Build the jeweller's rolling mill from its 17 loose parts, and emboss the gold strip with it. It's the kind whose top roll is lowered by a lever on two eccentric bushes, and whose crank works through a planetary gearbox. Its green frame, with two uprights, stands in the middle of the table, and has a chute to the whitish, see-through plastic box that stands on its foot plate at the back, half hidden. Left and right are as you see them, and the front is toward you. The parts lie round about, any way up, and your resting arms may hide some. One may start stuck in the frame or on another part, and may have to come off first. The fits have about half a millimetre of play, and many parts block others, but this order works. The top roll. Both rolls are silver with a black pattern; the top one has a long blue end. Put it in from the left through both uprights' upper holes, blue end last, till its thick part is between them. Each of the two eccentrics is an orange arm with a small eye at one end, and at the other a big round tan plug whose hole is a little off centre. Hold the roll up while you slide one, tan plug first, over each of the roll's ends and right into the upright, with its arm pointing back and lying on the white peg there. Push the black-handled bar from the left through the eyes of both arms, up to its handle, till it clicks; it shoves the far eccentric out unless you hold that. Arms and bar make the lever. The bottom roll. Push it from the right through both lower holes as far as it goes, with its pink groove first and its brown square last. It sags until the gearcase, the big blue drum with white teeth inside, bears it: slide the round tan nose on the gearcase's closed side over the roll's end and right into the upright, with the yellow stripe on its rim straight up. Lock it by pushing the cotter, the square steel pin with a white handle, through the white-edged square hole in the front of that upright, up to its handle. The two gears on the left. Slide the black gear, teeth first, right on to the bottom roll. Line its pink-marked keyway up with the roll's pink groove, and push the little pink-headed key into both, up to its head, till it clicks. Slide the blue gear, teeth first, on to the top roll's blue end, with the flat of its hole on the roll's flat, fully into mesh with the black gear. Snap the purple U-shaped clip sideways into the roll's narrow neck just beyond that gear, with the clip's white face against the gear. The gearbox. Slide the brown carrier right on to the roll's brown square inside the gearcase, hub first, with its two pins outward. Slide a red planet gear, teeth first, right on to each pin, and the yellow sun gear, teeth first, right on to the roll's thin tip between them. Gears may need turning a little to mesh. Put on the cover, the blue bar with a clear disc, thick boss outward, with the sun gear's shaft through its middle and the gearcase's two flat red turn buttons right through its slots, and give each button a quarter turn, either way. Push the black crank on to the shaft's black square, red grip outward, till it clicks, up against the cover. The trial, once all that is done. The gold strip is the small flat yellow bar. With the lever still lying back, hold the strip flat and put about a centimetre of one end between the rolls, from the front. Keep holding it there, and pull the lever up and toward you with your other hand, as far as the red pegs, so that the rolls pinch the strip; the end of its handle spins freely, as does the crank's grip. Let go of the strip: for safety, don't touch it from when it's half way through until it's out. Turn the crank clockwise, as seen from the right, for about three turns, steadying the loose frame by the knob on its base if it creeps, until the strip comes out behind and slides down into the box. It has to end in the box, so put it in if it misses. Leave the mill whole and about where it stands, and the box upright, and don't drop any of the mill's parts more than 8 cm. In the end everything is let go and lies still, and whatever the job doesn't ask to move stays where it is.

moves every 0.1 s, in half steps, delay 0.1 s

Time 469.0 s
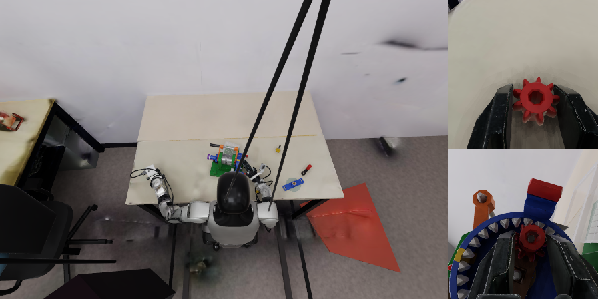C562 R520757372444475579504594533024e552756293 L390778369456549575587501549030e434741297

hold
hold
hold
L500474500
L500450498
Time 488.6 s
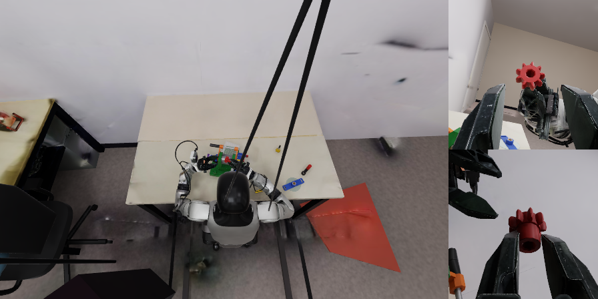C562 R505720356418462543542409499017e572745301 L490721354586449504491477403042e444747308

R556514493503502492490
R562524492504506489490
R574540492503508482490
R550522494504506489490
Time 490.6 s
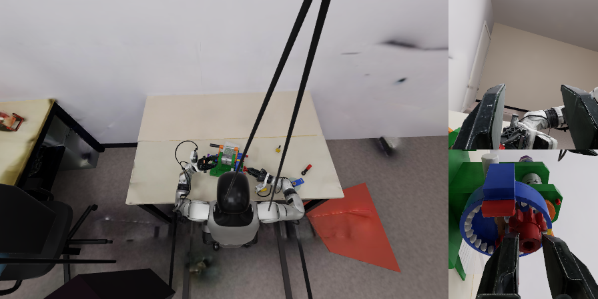C562 R528752359410495543505400499017e579737299 L490721354586449504491477403042e444747308

R501520508497502493490
R501520508497502495490
R503512507
R505506505
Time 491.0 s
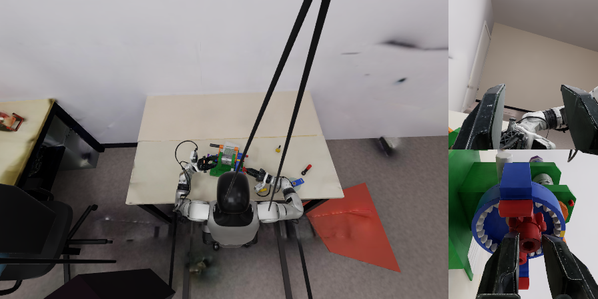C562 R527755360410499543502400500017e579738300 L490721354586449504491477403042e444747308

R506502503
R506502503
R506502503
R506502503
R506500503
R506500503
R506500503
R506500503
R506500503
R506500503
R506500503
R504500503
R504500503
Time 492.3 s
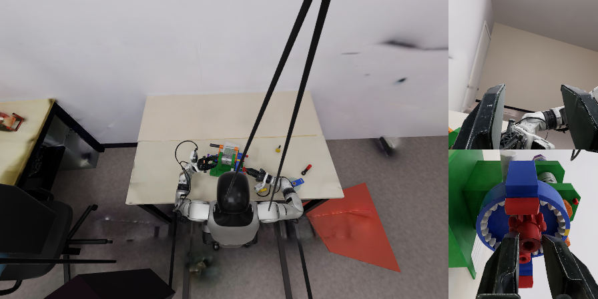C562 R528756360410499543501400501017e578738300 L490721354586449504491477403042e444747308

R504500503
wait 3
R500498502498502500490
R498498502496500501490
R494496501
R491496503
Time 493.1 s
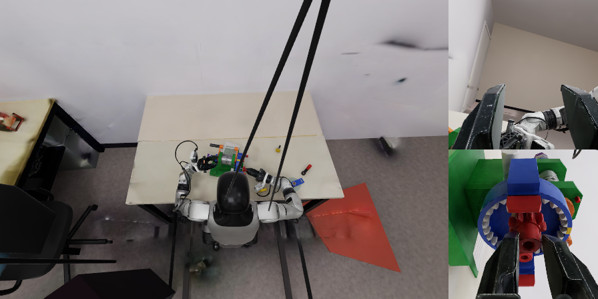C562 R527756360410500544501400502017e578738300 L490721354586449504491477403042e444747308

R489496502
R487496502
R487496502
R489496502
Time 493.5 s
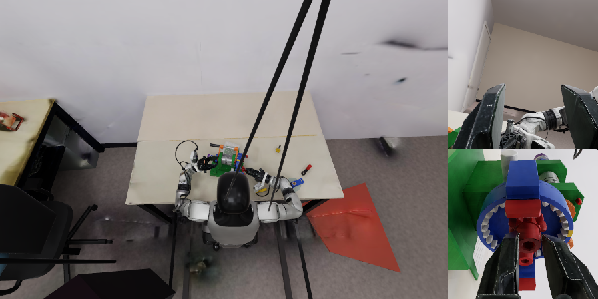C562 R526756361410500544501400503017e578738301 L490721354586449504491477403042e444747308

R489496502
R488496500
R488496500
R487496502
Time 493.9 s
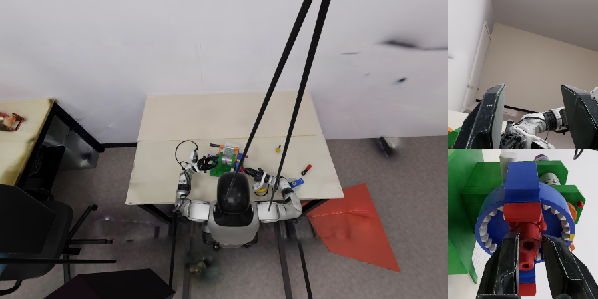C562 R525756361410500544501400502017e577739301 L490721354586449504491477403042e444747308

R486498502
R486498502
R484496501
R482496501
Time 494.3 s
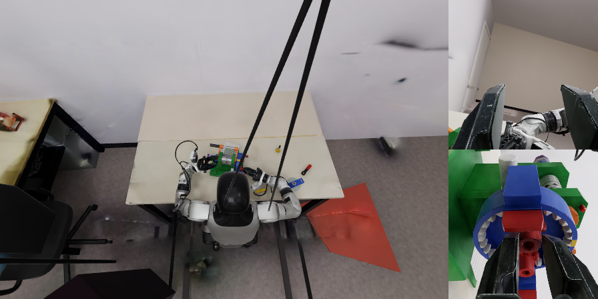C562 R523756361410500544501400502017e577740301 L490721354586449504491477403042e444747308

R484494501
R490496500
R494496499
R494496499
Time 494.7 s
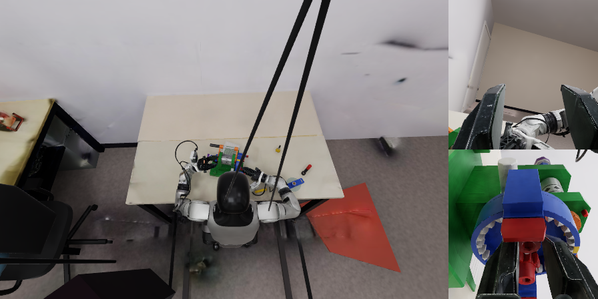C562 R521756362410500544501400503017e576740301 L490721354586449504491477403042e444747308

R494496499
R494496499
R494496497
R494496497
R496496499
R496496497
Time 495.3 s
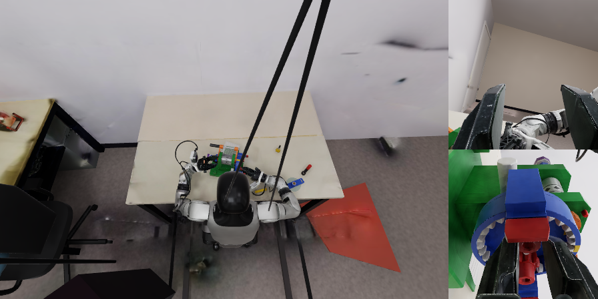C562 R521756362410500544501400502017e576740301 L490721354586449504491477403042e444747308

R496496497
R496496499
R498498500
R500500500500500500490
R500500500500500500514
R500498500500500500514
R498498500500500500511
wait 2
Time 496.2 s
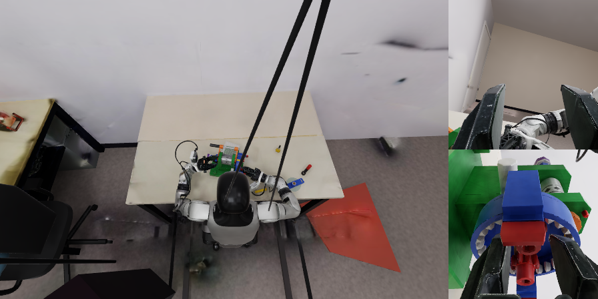C562 R521756362410500544501400502029e576740301 L490721354586449504491477403042e444747308

hold
hold
R516500491
R533500483
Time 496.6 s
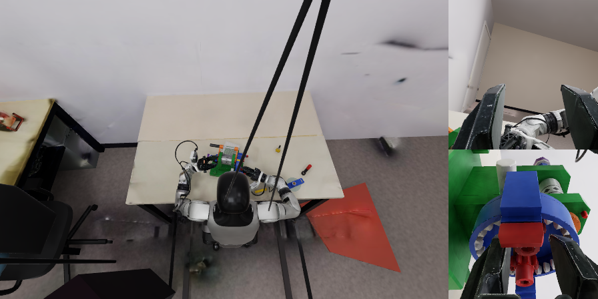C562 R521756361410500544501400503029e577740301 L490721354586449504491477403042e444747308

R544500479
R544500479
R559498490491508507500
R571496502479516515500
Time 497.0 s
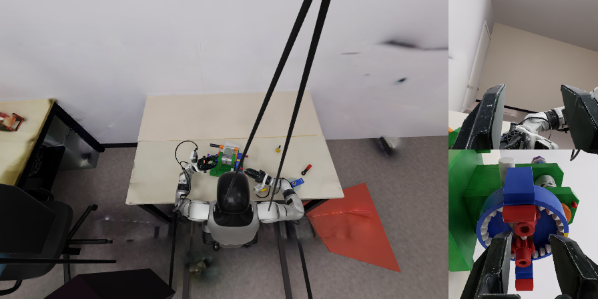C562 R528756358410500544502400503029e579737298 L490721354586449504491477403042e444747308

R571494514474526522500
R563494521473530526500
R555496524474532524500
R553498525476532524500
